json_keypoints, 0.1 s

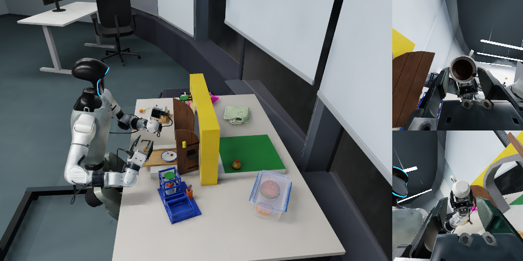R 232 -161 216, 40 74 55, 87 -10 -48, 49. L 261 -89 242, 8 -81 58, -96 10 28, 50. Camera 367 -1108 909, 6 82 -57, 100 -8 0
{"right": {"points": [184.9, -249.2, 150.3, 202.5, -157.2, 232.8, 262.2, -164.4, 199.4]}, "left": {"points": [251.2, 8.2, 171.6, 227.8, -85.2, 251.2, 294.4, -92.3, 232.1]}}

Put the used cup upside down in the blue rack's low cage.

{"right": {"points": [185.0, -249.2, 150.4, 202.2, -157.1, 233.1, 262.7, -164.5, 199.3]}, "left": {"points": [248.9, 7.2, 173.7, 243.6, -87.1, 249.1, 270.7, -90.4, 241.4]}}
